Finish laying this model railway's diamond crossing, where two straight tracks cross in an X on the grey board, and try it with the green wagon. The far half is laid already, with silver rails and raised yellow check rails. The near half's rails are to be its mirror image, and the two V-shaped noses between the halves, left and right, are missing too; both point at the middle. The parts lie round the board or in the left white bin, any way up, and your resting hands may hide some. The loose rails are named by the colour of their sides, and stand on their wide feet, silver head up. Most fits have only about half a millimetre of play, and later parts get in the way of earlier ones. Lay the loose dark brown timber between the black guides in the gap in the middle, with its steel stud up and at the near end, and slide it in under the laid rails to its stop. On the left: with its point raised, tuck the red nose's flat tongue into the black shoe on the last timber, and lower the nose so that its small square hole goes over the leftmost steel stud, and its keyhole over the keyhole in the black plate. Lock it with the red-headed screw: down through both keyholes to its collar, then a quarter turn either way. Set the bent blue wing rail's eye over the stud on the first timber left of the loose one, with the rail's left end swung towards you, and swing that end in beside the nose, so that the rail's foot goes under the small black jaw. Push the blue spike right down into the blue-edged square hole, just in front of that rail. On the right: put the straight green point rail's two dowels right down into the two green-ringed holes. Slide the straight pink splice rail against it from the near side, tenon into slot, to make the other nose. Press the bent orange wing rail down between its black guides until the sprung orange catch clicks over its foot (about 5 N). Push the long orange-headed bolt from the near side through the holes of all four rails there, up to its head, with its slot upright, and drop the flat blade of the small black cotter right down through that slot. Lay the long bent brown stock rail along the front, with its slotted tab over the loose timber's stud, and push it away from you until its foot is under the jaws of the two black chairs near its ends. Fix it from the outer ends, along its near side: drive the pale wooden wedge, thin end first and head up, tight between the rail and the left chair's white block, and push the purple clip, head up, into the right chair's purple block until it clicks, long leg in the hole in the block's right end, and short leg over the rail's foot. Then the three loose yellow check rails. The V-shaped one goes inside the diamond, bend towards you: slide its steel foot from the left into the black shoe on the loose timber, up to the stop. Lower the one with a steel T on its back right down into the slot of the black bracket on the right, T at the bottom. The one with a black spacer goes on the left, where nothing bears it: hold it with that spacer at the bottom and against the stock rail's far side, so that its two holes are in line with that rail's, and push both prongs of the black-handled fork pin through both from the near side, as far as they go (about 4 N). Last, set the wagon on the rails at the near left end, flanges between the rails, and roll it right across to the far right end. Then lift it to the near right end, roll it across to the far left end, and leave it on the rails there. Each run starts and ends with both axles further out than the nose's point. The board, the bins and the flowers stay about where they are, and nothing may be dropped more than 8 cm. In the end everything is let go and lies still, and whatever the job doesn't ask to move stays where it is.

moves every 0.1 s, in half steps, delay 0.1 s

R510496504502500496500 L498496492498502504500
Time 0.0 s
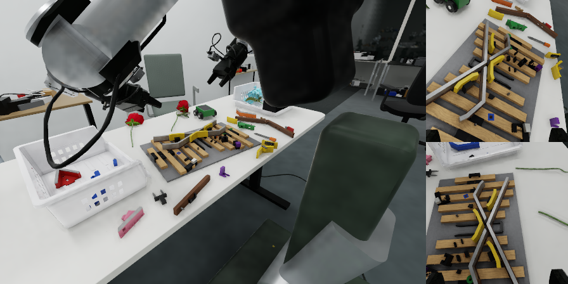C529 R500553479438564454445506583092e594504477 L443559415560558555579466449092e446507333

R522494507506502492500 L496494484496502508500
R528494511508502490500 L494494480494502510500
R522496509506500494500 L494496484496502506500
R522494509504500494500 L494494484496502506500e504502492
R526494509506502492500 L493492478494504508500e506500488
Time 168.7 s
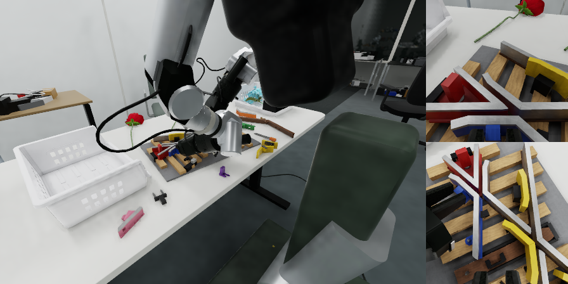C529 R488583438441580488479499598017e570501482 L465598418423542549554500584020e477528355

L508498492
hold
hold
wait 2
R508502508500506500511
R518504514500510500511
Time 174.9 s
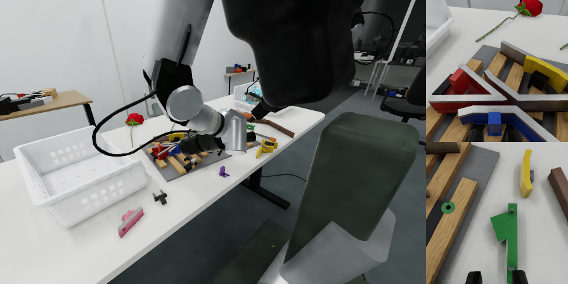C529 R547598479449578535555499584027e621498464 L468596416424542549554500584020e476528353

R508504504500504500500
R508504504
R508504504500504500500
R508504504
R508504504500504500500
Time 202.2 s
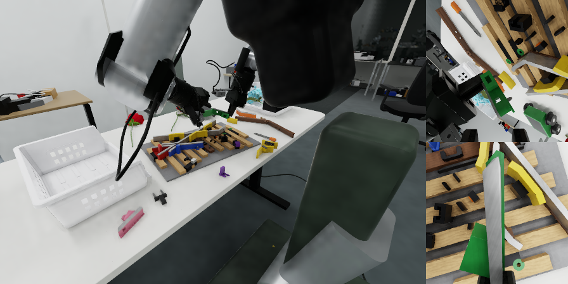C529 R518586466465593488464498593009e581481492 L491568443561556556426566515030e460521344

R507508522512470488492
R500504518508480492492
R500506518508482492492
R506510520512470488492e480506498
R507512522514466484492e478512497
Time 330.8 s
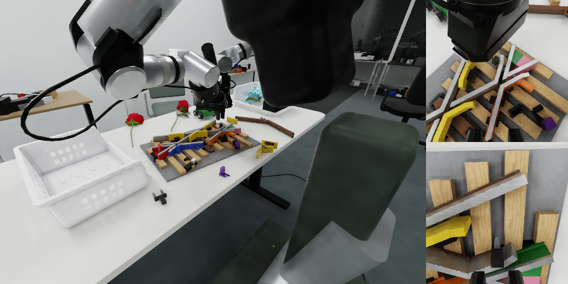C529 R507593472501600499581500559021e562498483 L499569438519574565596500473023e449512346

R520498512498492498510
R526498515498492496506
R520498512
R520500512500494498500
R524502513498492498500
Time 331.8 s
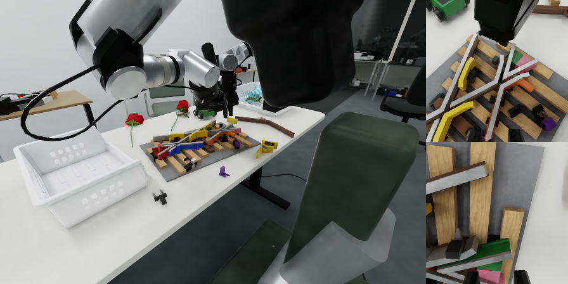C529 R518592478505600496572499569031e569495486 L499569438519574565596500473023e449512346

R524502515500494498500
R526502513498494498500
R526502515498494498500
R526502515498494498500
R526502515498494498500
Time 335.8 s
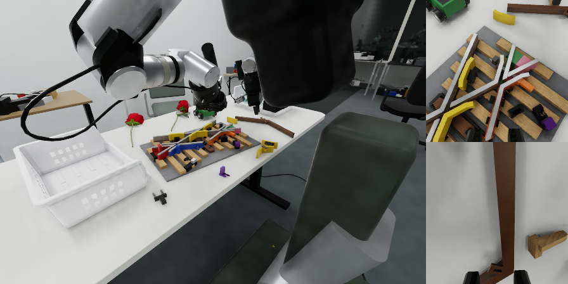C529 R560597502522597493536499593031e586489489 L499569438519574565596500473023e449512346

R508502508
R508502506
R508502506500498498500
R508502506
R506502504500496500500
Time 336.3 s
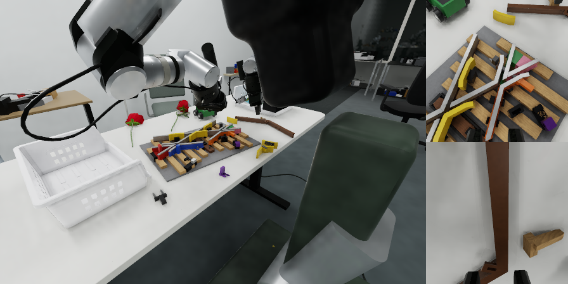C529 R562597504523597493534499594031e586489488 L499569438519574565596500473023e449512346

R506502504
R508502504500498498500
R506502504
hold
hold
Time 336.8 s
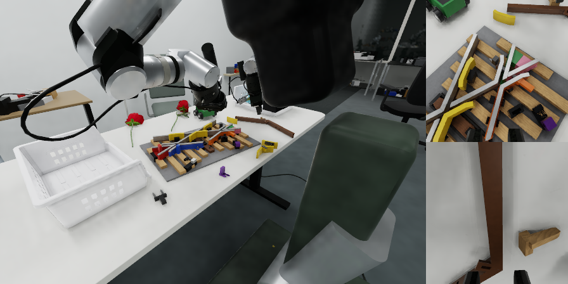C529 R564598504524597493533498594031e586489488 L499569438519574565596500473023e449512346

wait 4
R502512500498498500500
R504522498496498500500
R504528496
R504528496496500498500
R506526496
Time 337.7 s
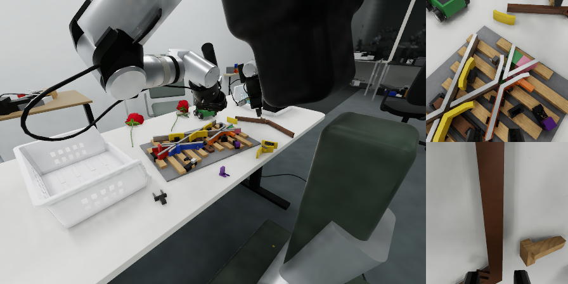C529 R564602505524597492531500595031e584492487 L499569438519574565596500473023e449512346

R506524496
R504518496
R504514496
R504514496
R504512496
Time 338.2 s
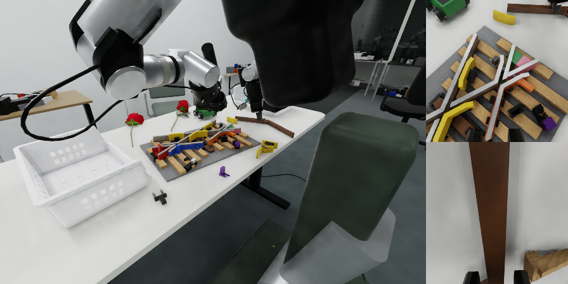C529 R565606504524597491531501595031e582496485 L499569438519574565596500473023e449512346

R504510498
R502506500
hold
R500502498500500502476
R500502498500500502476
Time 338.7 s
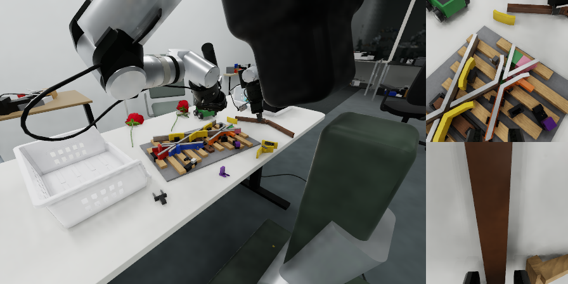C529 R566608504524597491531501595025e582497485 L499569438519574565596500473023e449512346

R502500500500502500488
R502500500500502500492
R502500500500500500492
R500500500500500500492
R500490500
R500482500
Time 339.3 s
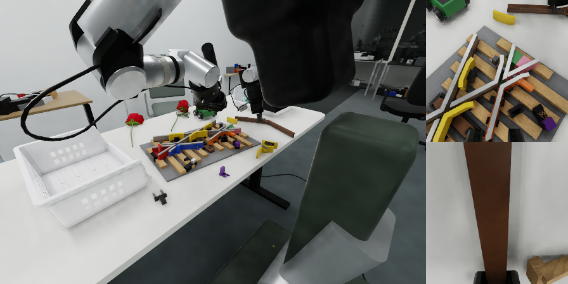C529 R566608504524597490532502595015e582497485 L499569438519574565596500473023e449512346

R502464504
R500452504
R500468508
R498488508
R498496502
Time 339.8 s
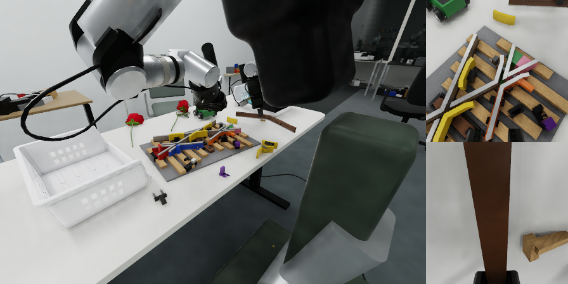C529 R566601503524597490532501595015e586491487 L499569438519574565596500473023e449512346

hold
hold
hold
R492496496496502506490 L502500500498496492500
R486492490492506512490 L504500500496494486500
R482492486490508514490 L504500500494492480500
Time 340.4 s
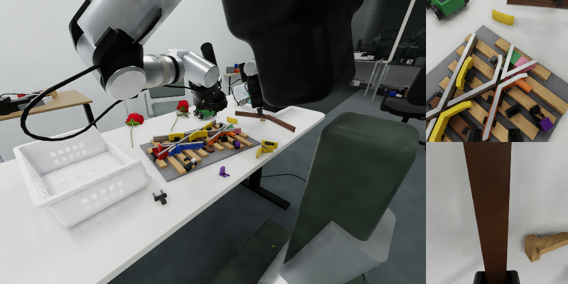C529 R564600503521597488533504594015e587491488 L499569438520574564597496474023e448512346

R482490482488508516490 L506500500491492476500
R484492484490508514490 L504500502494494480500
R488492486490508512490 L502500504494492480500
R482492482488506514490 L504500502493492478500
R484492486490506514490 L502498502494492480500
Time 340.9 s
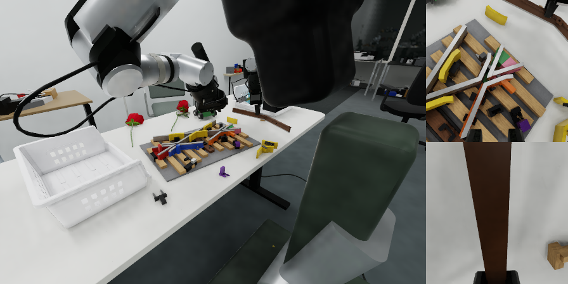C529 R559597499507597477537518591015e590489487 L501570438531573561595474482023e447511346

R484492486490508512490 L502498500494492480500
R484490484490508514490 L504498502493492478500
R482490484490508514490 L502500500494492480500
R484492484490508512490 L502500500494494480500
R482492484488508514490 L504500500491494478500
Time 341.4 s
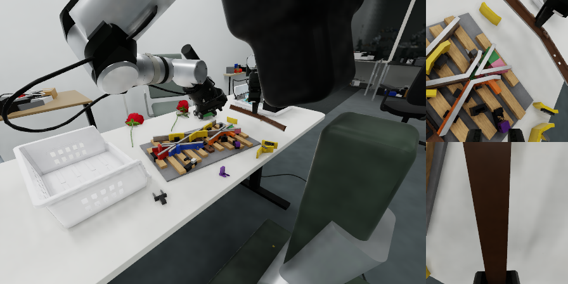C529 R554595495493595469540532586015e593489487 L503569437541570559589455491023e445509346

R482490484488508514490 L502500500494492480500e500500498
R482492482490508512490 L504500500494492480500e502502496
R482492480490508514490 L506502500491492478500
R480490480488508514490 L506500500494492480500
R490494488494504508490 L500500500496496490500
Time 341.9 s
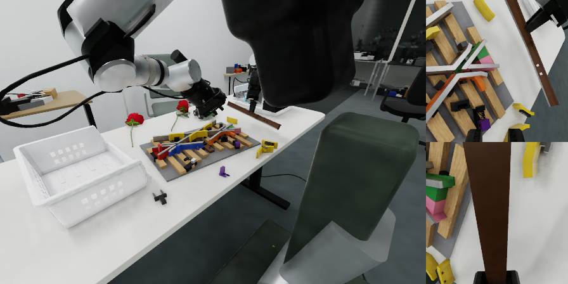C529 R549592490478589461540545580015e596490485 L505569437551565557578438500023e444508346

R488496488494504508490 L502502500496496488500
R482492482490506512490 L504500500496494482500
R478490481488508514490 L504502498494492480500
R488496486492504508490 L500502500496496488500
R488496486494504508490 L500502500496496488500
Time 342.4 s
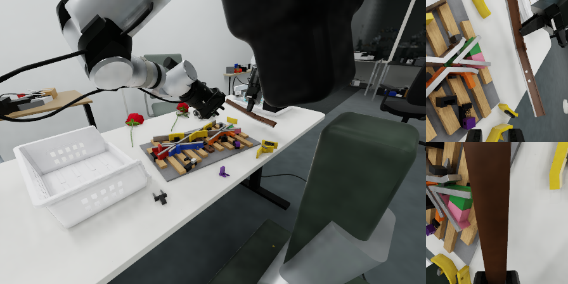C529 R544590487468584456539554574015e598492484 L506569436557559557568427507023e444507347

R482492482490506512490 L504500500494494482500
R477490479488508514490 L504500500491492478500
R488496484492506508490 L504500502496494486500
R488496486492504508490 L504500502496496488500
R480492482490506512490 L508498500494494480500
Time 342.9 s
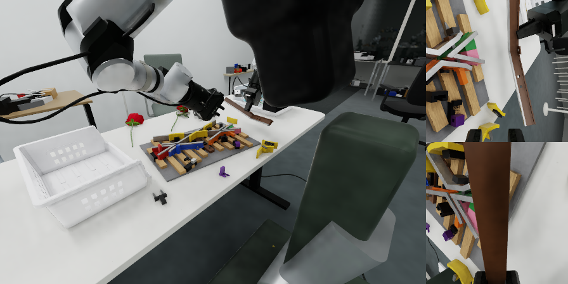C529 R540588484458577452537563569015e599494482 L506569436563554556557419514023e445508346

R476490481490508514490 L506500500491492478500
R488496486494504508490 L504502500496494486500
R488494484492504508490 L504500502496494486500
R480490482488506514490 L508500500494494480500
R478490481488508514490 L508500500493492478500
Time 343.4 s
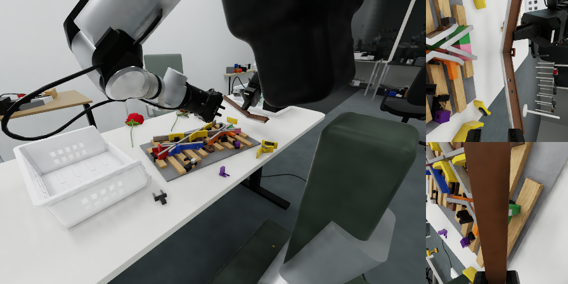C529 R536585481449569449533571562015e600496481 L507569436567547557543412521023e449512344

R488496486492506508490 L504500502496494486500
R486496484492504510490 L504500502496496486500
R480492482490506512490 L506498502494494480500
R477490479488508514490 L508500500491492478500
R478490481488508514490 L508500502491492478500
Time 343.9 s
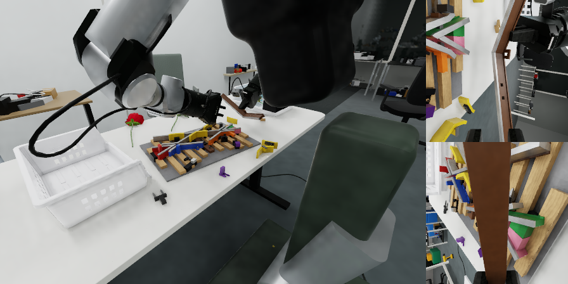C529 R531583477439559447528579555015e600500478 L508569436571539558527408528023e453516342

R480490480488508514490 L508500502493492478500
R480490480488508514490 L506500502493492478500
R488496486492504508490 L504500502496496486500
R488496488494504508490 L504498502496496488500
R484492488492506512490e499524478 L506498504496494484500
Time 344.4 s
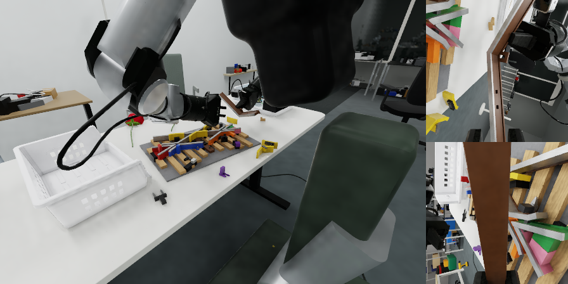C529 R527580473431548446522586547015e600504474 L510569436574530561509407535023e458519342

R484492486490506512490e497528476 L506500502494494482500
R486496484490506510490 L506500502496494484500
R490498490494504506490 L504498502498496492500
R490496492494504506490 L504500502498498492500
R490494492494504508490 L502498502496496488500
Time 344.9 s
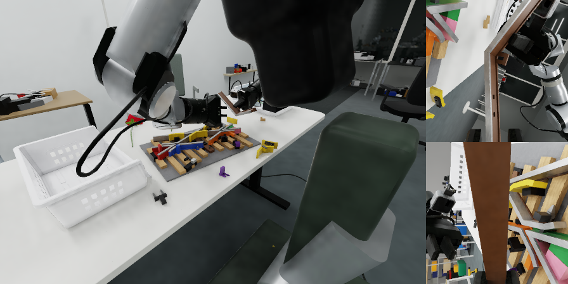C529 R524579471425538446517590541015e599509471 L511569436574524563497408539023e461521341

R490496490494504508490 L504500502496496488500
R490496490494504506490 L504500502498496490500
R490494490494504506490 L504498504498496490500
R492496492494504506490e498518480 L504498502498498490500
R494498494496502506490e496518480 L504498502498498492500
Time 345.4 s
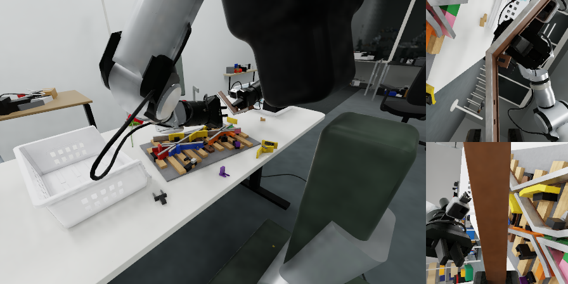C529 R522578469422532447512592537015e598511469 L511569436574519564487410541023e463523342

R492496492496504506490 L504500504498498494500
R492496492496504504490 L504500506498498494500
R492496492494502504490 L506498506498498494500
R492496494494502506490 L506498506498498492500
R490496496496504506490 L506500506498496492500
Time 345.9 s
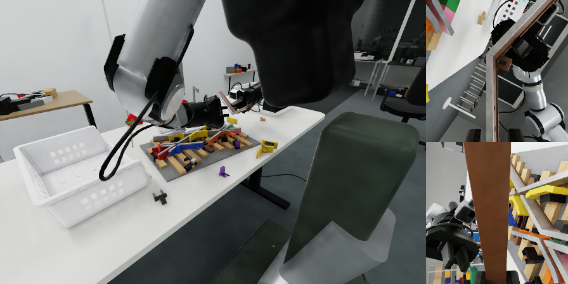C529 R520577468419527447510594533015e597514466 L512569437574516565482412543023e465523342

R490496494496504506490 L506500506498496494500
R492496494496502506490e494516482 L506500506498498494500
R492496492496502506490e492516480 L506500506498498494500
R490496494494504506490 L506498506500498494500
R496498494496502504490 L504498506
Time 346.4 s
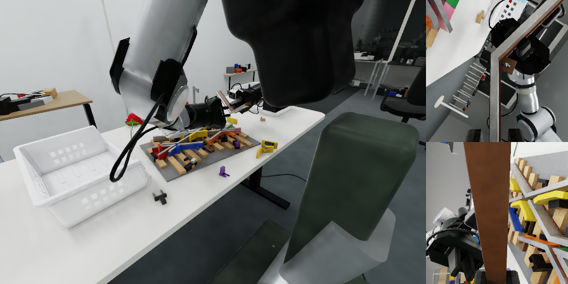C529 R519576467417522448506595531015e596516463 L513570438574514566476414544023e467524343

R496498498 L502500504
R496498498
hold
L502496502
L502496502
hold
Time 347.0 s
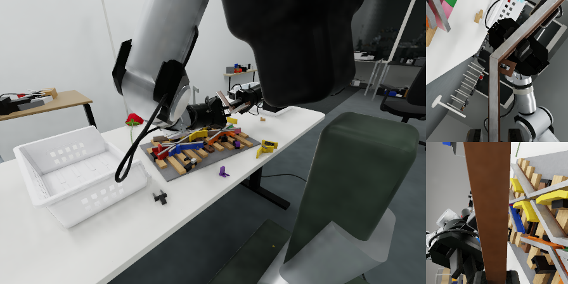C529 R518576466417520449505595530015e595517463 L514570439574513566475414544023e468525344

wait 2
L506502506
L512504510
L514504510
L512504508
L510504508
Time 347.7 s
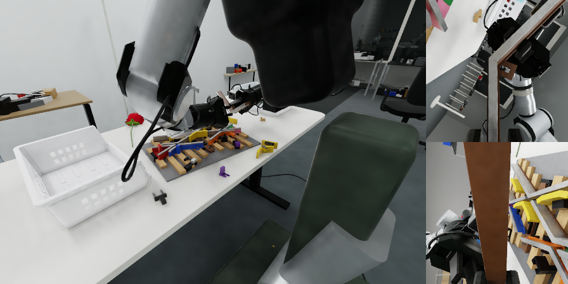C529 R518576466416520449505595530015e595517463 L516570440573512567474414544023e469526345

L510504508500500500500
L510502508
L510502506
L510504506
L508504506
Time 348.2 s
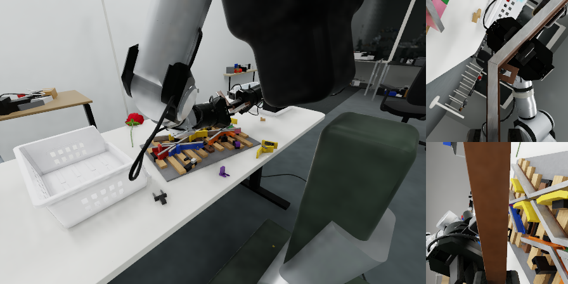C529 R518576466416520449505595530015e595517463 L518570442573512567474414544023e470526347

L506502504
L506502504
L506502504
L506502504
L506502504
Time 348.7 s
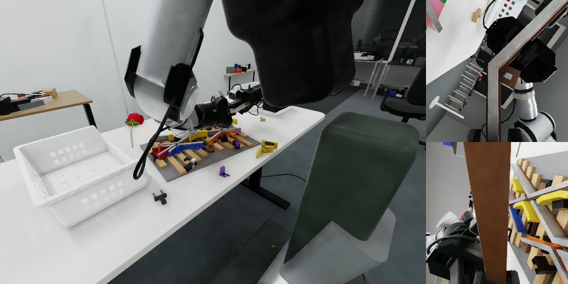C529 R518576466416520449505595530015e595517463 L520571444573512567474414544023e471527348

L508504504
L508502504
L508502506
L506502506
L506502504
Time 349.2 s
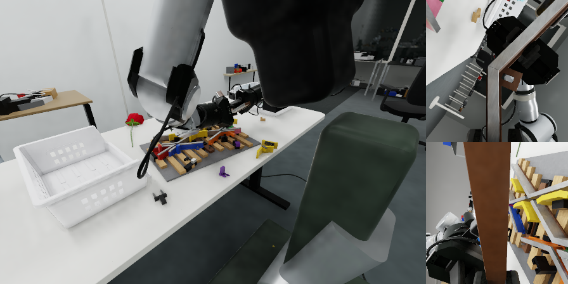C529 R518576466416520449505595530015e595517463 L521571445573512567474414544023e472527349

L504502502500500500477
L502502500500500500477
L500502498500500500490
L500500500500500500491
L500500500500500500491
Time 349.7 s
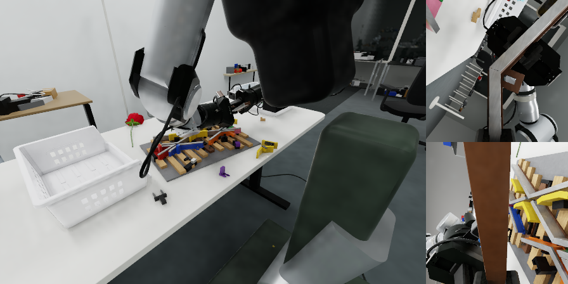C529 R518576466416520449504595530015e595517463 L522571445573512567474414544009e473527350

L500500500500500500491
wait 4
R500500500500500500514
R500500500500500500511
R510498506500500500507
R520496514
R528496519
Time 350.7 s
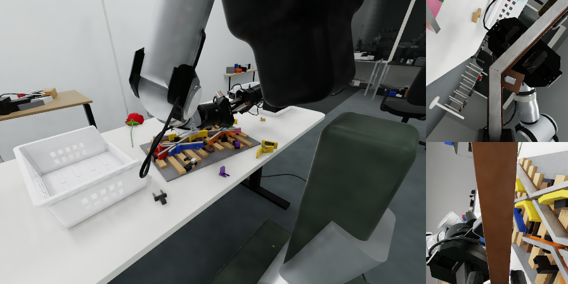C529 R519575467417519448504596529025e595517463 L522571445573512567474414544009e473527350

R526496519
R524496517
R526496519e504500496
R528496519e504502496
R520496516
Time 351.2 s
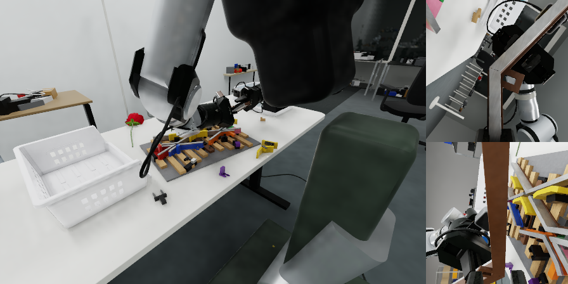C529 R525574471417520448504595530025e597516464 L522571445573512567474414544009e473527350

R516500508506500494500 L496502496504504506491
R514500506514500492500 L492506492506508512491
R516498504518498492500 L482510488509514522491
R518500502518498490500 L478512485511516528491
R514500502512498492500 L484506488508512520491
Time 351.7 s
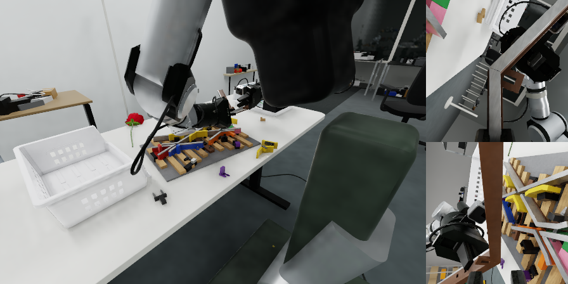C529 R528573472418528450508592538025e603513463 L520573444576517563487410541009e470526351

R514500500512498494500 L486508488508512518491
R512500502516498492500e528492487 L482510484511516524491
R512500502512498492500e524494487 L482508488508512520491
R508498502512500494500 L482508486508512520491
R510500500516498492500 L480510482509514524491
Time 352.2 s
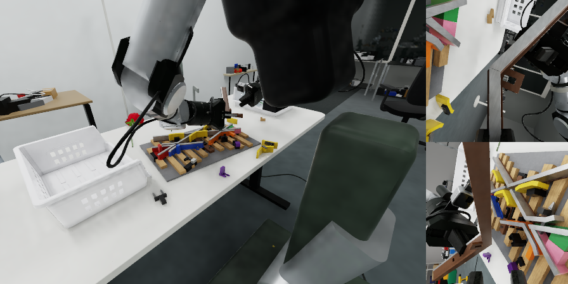C529 R531573472421539452513586549025e610510461 L515575441578527556508406533009e464523351

R510498502514498494500 L480508486508512520491
R510500502512498494500 L480508488508512520491
R512500502514498492500 L480510484509514524491
R510498502512500494500 L480508486508512520491
R512500502514500494500 L480508486508512520491
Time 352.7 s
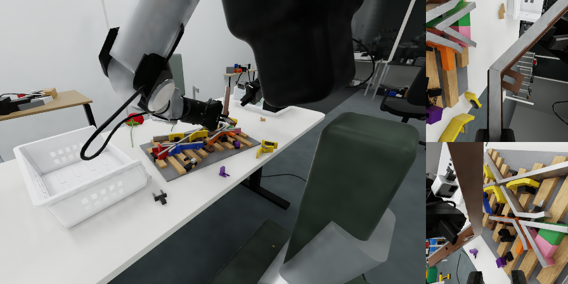C529 R532573471425550456517579559025e616506460 L511577437578538550530408524009e459520350

R512500502516498492500 L478510485511514524491
R510498502512498492500 L478508487509512522491
R510500502512498492500 L478508487508512520491
R510500502516498492500 L478510485511514522491
R510500500514498494500 L478508487508512520491
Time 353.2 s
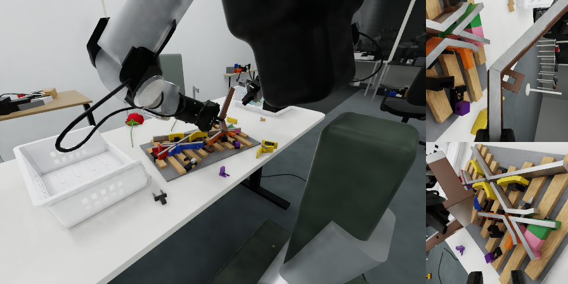C529 R534573472429559462521569569025e620502460 L506580433575549544549414511009e454517350

R512500500512498494500 L478508487509512522491
R512500502514498492500 L476510487509512524491
R510500500512498492500 L480508486508510520491
R510500500512496492500 L480510486508512520491
R510500500516496492500 L476512485509514524491
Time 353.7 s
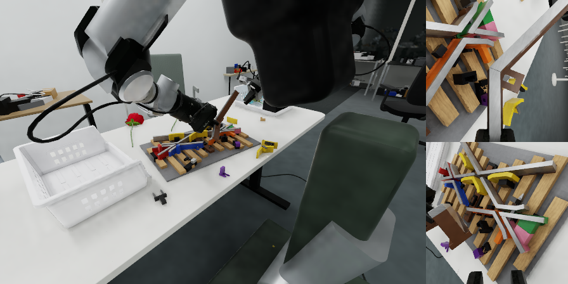C529 R536573472434568468524559577025e624497461 L501582429570559541565424499009e450513348

R508498500514498494500 L478508489509512522491
R510498498512498494500 L480508488508512520491
R512500500514498492500 L478512487511514524491
R510500500512498494500 L480510488508512520491
R510500500514496494500 L480510488508512520491
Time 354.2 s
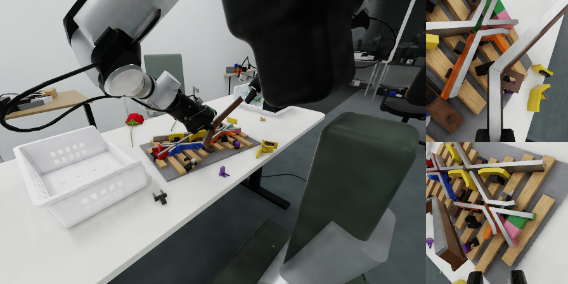C529 R538572472438575476526548584025e626491463 L496585426562569538578439484009e446510347

R510500500516496492500 L478512487511514526491
R508498498512498492500 L482508488508510520491
R510498500512498492500 L484510488508512520491
R512498500516496492500 L478514487511516526491
R508498500512498494500 L484510488506510518491
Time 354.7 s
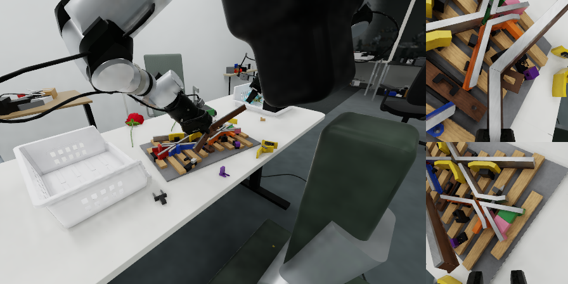C529 R540572472445582485527535590025e627487464 L491588423551577538586458470009e444507345

R508498498512498494500 L484510490508510518491
R510498500516496492500 L482514490511514524491
R506498498510498496500 L488512490506510518491
R506498498510498496500 L490510490506510518491
R508500500512498494500 L488512490509512522491
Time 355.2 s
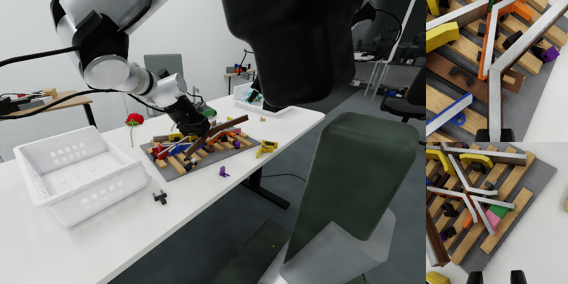C529 R542572472450586494527522594025e629487462 L487591421541583539588476458009e443506344

R506498498512498494500 L490514488508512520491
R506498500512500494500 L492514490506510518491
R506498498510500496500 L492514492506510516491
R506498498508498496500 L494512492506510514491
R506500498508498496500 L496510494506508512491
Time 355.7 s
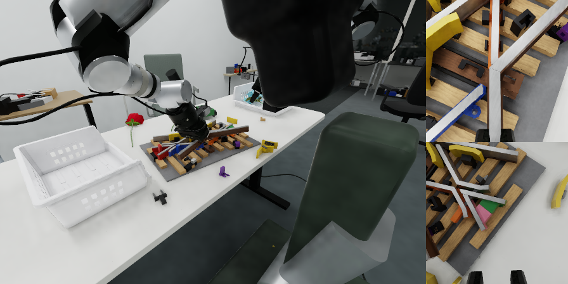C529 R544572472455589503526510596025e630489459 L484594419530586542586495448009e444507341

R504500500506500498500 L500510496502504506491
R504500498504500498500 L502510498
L500510500
R502500498502500498500 L500508500
L502508500
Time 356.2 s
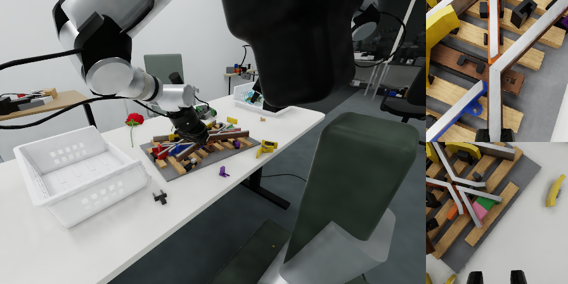C529 R545571472457590507525505597025e630490457 L484596419527586542584500446009e445508341

R502500498502500498500 L502508500
L500508500
R502500498504500498500 L500510500
R504500500 L500510500
R502498498504500498500 L502508500
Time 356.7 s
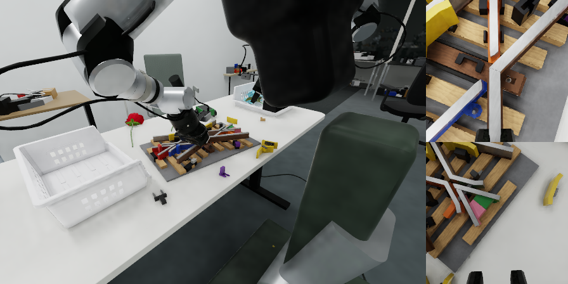C529 R545571472458590508525503597025e631490457 L484598419527586542584500446009e446509341

R502498502 L500508500
R502498500504498498500 L500508500
L500508498
L502506500
hold
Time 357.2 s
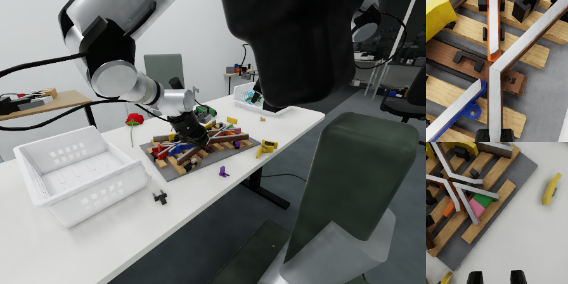C529 R545571472459591510525501597025e631491456 L484600419527586542584500446009e447510342

hold
hold
hold
L502500498
L502500498
L504500498
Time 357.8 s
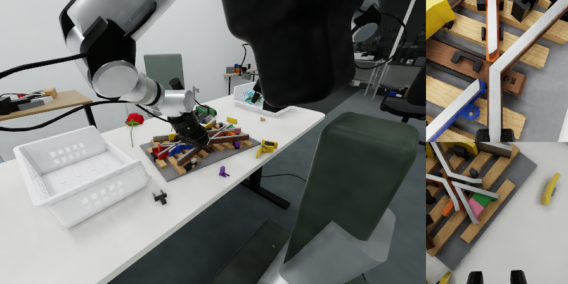C529 R546571472459591510525500597025e631491456 L484600418527586542584500446009e447510342

L504500498
L504504498
L500506500
L500506500
L500506500
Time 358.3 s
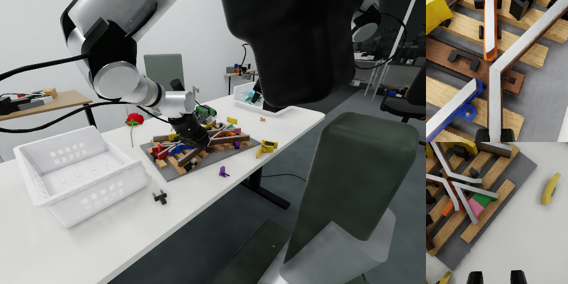C529 R546571472459591510525500597025e631491456 L485601418527586542584500446009e447511342

L500506500
L500506500
L502506502
L500506500
L500506500
